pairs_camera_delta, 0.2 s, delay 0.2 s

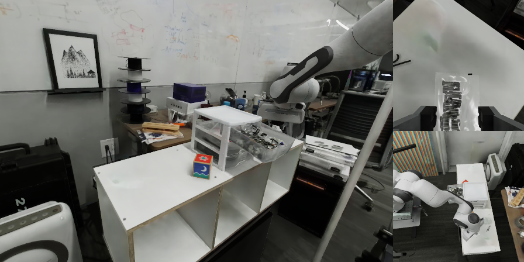R 385 -23 921, -6 86 50, 98 15 -15, 40. Camera 668, 7 -93 -37

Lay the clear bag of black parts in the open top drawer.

position x=+3 y=-1 z=-6 rotation rx=-0.4 ry=+0.5 rz=-0.9 grip=-4
